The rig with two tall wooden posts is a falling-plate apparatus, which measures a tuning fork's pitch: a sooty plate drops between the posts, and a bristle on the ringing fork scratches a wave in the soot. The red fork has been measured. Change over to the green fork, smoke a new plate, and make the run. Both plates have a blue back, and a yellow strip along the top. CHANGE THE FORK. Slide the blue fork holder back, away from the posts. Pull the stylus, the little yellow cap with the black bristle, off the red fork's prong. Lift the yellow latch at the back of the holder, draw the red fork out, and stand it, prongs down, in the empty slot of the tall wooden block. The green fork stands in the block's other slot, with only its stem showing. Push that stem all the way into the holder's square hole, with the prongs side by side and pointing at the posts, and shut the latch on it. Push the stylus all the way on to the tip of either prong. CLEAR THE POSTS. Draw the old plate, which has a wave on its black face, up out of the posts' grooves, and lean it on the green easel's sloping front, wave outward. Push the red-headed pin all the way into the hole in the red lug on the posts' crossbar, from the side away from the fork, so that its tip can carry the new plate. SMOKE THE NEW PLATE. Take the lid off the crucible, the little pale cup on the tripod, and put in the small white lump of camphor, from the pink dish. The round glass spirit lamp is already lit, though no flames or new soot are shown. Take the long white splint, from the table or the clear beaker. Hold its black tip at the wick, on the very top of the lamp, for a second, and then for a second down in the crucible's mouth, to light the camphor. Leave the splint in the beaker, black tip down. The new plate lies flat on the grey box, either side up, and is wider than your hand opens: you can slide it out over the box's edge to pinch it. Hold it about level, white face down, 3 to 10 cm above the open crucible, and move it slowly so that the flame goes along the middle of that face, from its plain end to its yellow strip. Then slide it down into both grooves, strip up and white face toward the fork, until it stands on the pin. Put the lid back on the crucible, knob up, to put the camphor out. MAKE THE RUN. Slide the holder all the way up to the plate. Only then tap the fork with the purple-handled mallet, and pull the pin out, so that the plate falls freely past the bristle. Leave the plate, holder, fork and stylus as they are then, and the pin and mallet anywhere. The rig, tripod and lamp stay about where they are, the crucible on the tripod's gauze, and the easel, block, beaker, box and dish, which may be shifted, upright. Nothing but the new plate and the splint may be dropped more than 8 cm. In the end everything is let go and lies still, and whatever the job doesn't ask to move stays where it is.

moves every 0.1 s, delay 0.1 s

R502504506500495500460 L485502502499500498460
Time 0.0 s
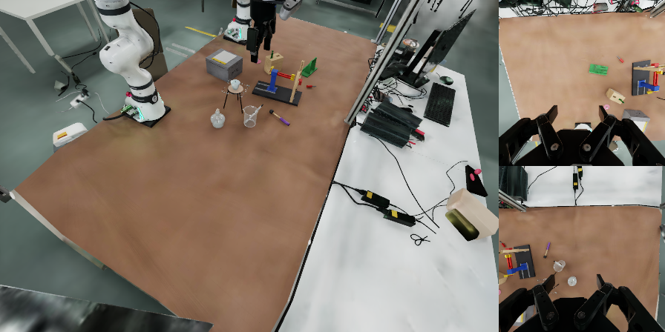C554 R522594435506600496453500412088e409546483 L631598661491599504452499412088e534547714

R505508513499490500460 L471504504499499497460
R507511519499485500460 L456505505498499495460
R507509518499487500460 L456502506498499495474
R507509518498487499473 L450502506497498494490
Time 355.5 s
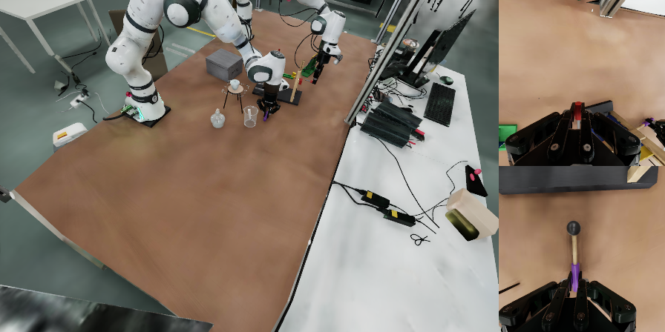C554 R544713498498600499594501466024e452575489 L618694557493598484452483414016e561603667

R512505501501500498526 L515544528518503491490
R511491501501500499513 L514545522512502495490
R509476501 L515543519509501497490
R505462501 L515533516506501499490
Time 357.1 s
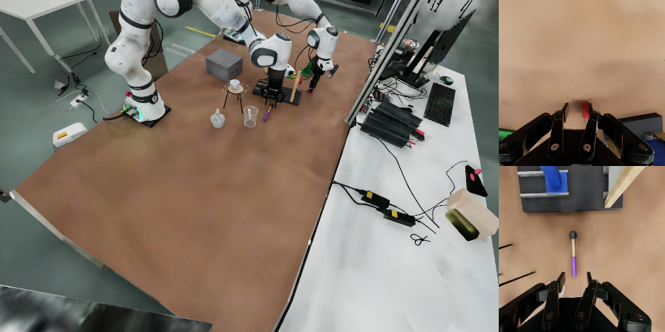C554 R548693498499600500594501466050e445567489 L622711564500600500449500414045e559615662

R498497500
hold
hold
L500485502
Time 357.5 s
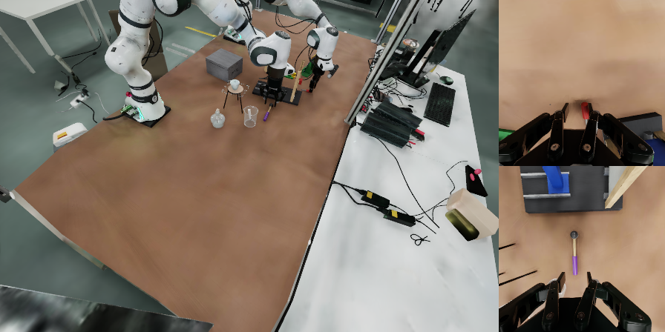C554 R547692498499600500594501466050e444566489 L621711564500600500448500414045e558615662

L499470502
R502501500 L498467502
R502501500 L496459503
R502500500 L494457504
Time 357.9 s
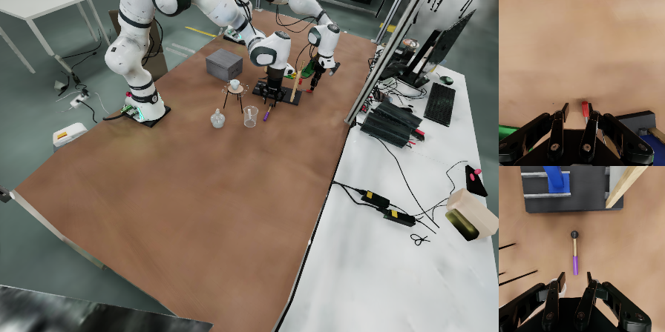C554 R547692498499600500594501466050e444566489 L623704563501600500449500414045e558612662

R502500500 L492460505
R502500500 L491471505
R502500500 L489477506
R502500500 L489482506
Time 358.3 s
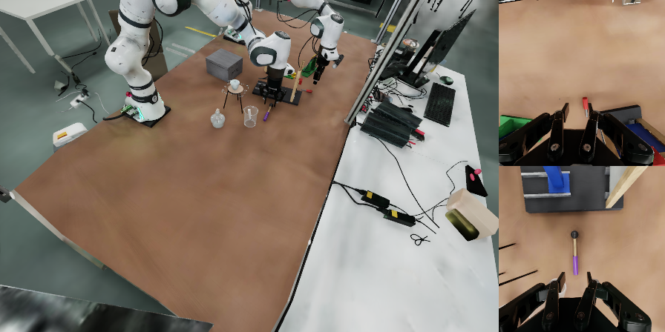C554 R547692498499600500594501466050e444566489 L623694563502600500448501414045e558608663

R502500500 L488483506
R502500500 L488483506
R502500500 L488484506
R502500500 L488484506
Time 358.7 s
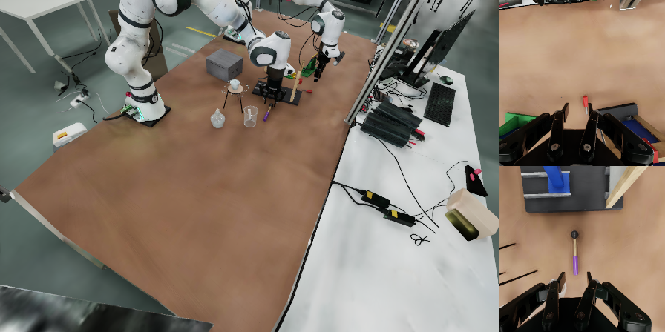C554 R547692498499600500594501466050e444566489 L623690563502600500448501414045e557606663

R502501500 L488485506
R502500500 L488486506500500503500
R502501500 L488487506500500503500
R502501500 L488490506500500503500
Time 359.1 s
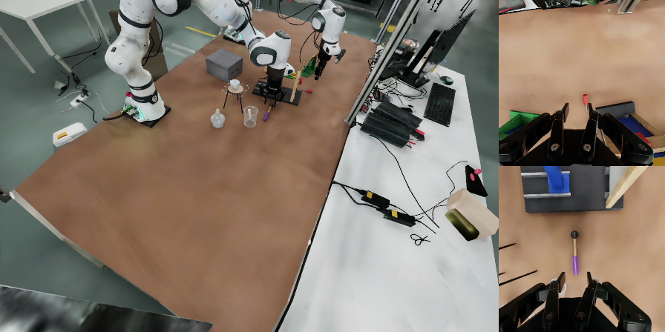C554 R547692498499600500594501466050e444566489 L623687563503600500448502414045e557605663

L488493506500500503500
L488495506500499503500
L489496506500499503500
L489496505500499503500
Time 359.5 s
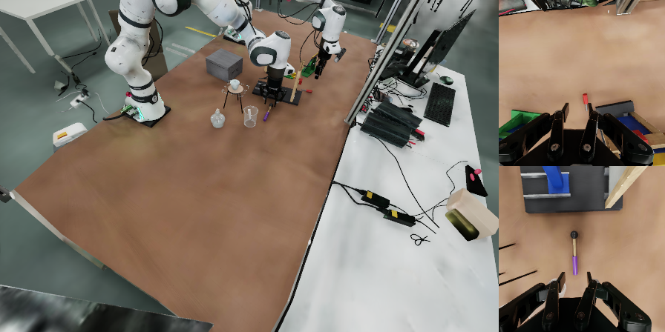C554 R547692498499600500594500466050e444566489 L623687563503600500448502415045e557603664

L490495505500499503500
L489497505500499503500
L489502506500499504500
L490509507501499504500
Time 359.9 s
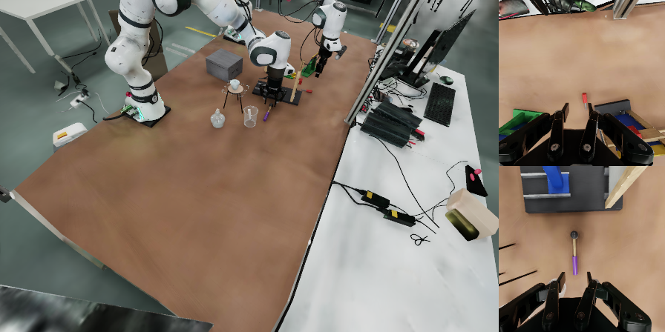C554 R547692498499600500594500466050e444566489 L622682563502600499448500414045e557601665

L492514506501499503500
L495514504
L497510500
L499504498
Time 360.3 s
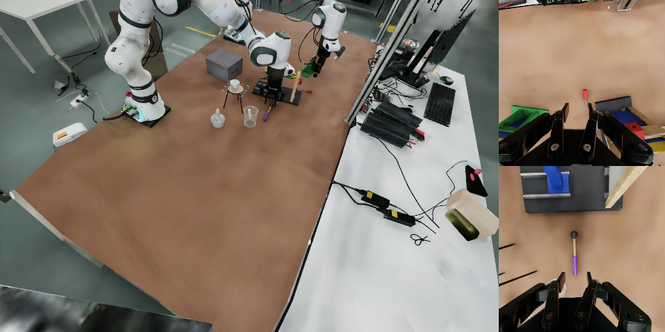C554 R547692498499600500594500466050e444566489 L620686565499600500449500414045e557599665

L501499497
L502497497
L502497498
L502498498
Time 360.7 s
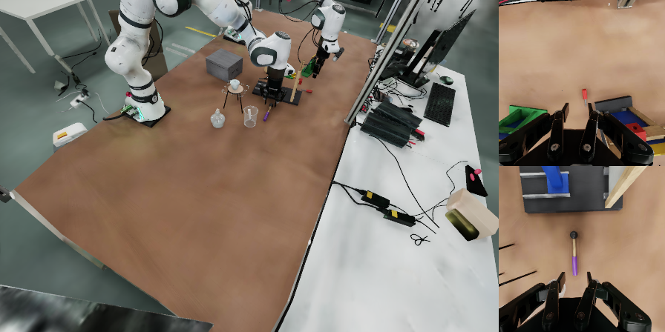C554 R548692498499600500594500466050e444566489 L620686565499600500449500414045e557599665

L502499499
L502499499
hold
hold
hold
